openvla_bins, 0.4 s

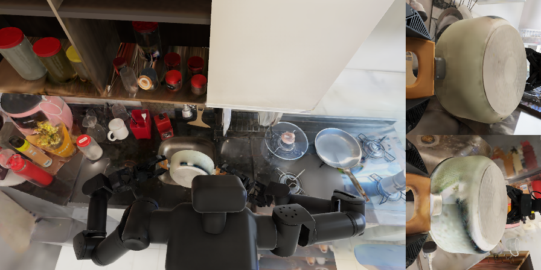R 72 174 1152, -82 -44 35, 6 -68 -73, 83. L -182 139 1170, 87 -33 38, -5 69 72, 84. Camera 1271, 2 -49 -87

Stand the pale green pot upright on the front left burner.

156 128 121 163 109 95 103 158 127 120 159 161 163 105
